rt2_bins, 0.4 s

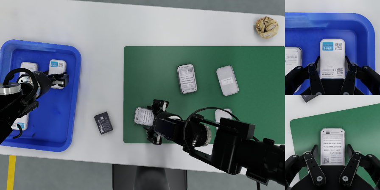R 234 15 15, 5 42 -91, 99 -14 -1, 73. L 378 355 15, 35 -2 -94, -6 -100 -1, 60. Camera 307 31 695, 1 1 -100, 4 -100 -1

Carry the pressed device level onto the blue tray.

0 128 128 142 128 128 128 38 127 128 128 128 129 128 37
